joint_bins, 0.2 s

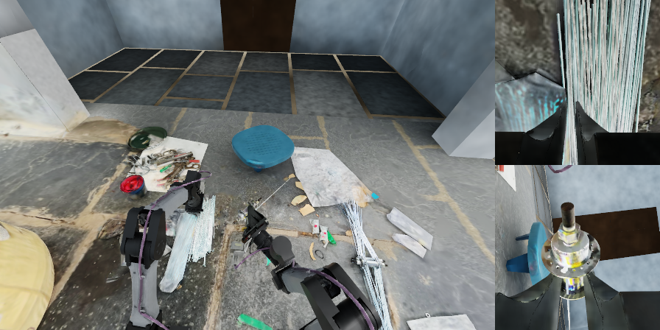R joints 28 90 22 76 -16 -86, 357 -43 225, 70 70 14, -8 -11 99, 22. L joints -6 125 95 -41 -2 -5, 459 203 32, 33 0 -94, -2 -100 0, 8. Camera -44 -53 876, 70 2 -71, 3 -100 0

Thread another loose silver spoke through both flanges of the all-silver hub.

128 128 128 128 128 128 0 128 129 126 131 128 128 23
